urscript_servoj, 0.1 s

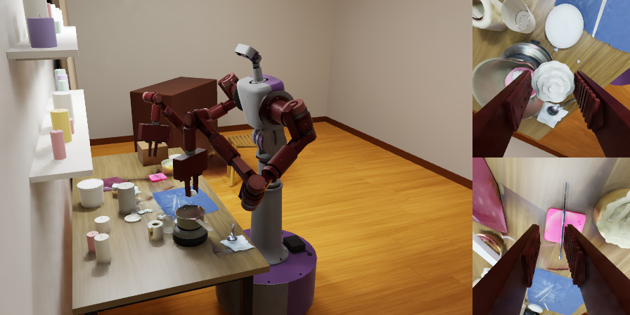R joints 155 -64 -107 -95 51 123 103, 536 -297 124, 18 17 -97, -94 -26 -22, 21. L joints 13 62 -40 -104 -72 122 -11, 483 328 171, 1 2 -100, -79 -61 -2, 39. Base. Head 0 57. Camera 846 1823 873, -33 -88 -34, -94 35 0
servoj([2.7067, -1.1137, -1.8706, -1.6509, 0.8828, 2.1489, 1.7987]) # right
rq_move(196) # right
servoj([0.2352, 1.0892, -0.6973, -1.8226, -1.2523, 2.1223, -0.1973]) # left
rq_move(147) # left
set_base([0.000, 0.000, 0.0000])
set_head([0.0003, 1.0003])

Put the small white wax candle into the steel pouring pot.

rq_move(195) # right
servoj([0.2671, 0.9978, -0.8061, -1.7287, -1.2004, 2.1308, -0.1718]) # left
rq_move(159) # left
set_base([0.000, 0.000, -0.0037])
set_head([-0.0002, 0.9985])
